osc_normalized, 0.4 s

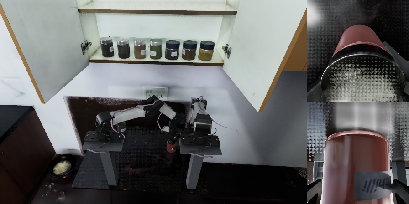R 290 -159 59, -10 81 -57, -99 -11 1, 77. L 285 -145 117, 1 -3 -100, 86 -51 2, 76. Camera -650 -41 1141, 81 4 -58, 5 -100 0

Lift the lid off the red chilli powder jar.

[-0.005, 0.002, 0.000, 0.000, 0.000, 0.000, 0.20, -0.007, 0.004, 0.139, 0.000, -0.004, -0.006, 0.20]
